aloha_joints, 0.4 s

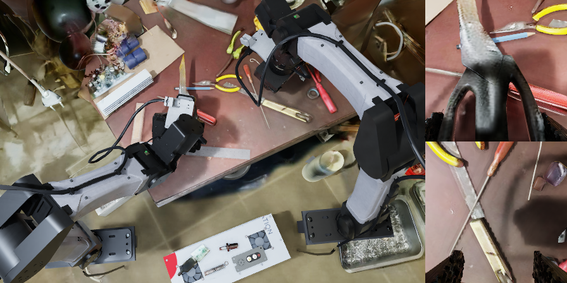R joints 22 112 92 -66 0 -19, 356 -162 99, 6 2 -100, 65 -76 3, 54. L joints -51 91 39 1 -25 -26, 284 67 59, 69 -19 -70, -28 -96 -2, 71. Camera 8 17 898, 25 -2 -97, -9 -100 0
[-0.894, 1.585, 0.680, 0.023, -0.440, -0.446, 0.76, 0.391, 1.959, 1.600, -1.148, 0.007, -0.326, 0.57]

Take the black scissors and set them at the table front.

[-0.797, 1.550, 0.523, 0.209, -0.408, -0.404, 0.58, 0.215, 1.768, 1.304, -0.962, 0.000, -1.206, 0.52]
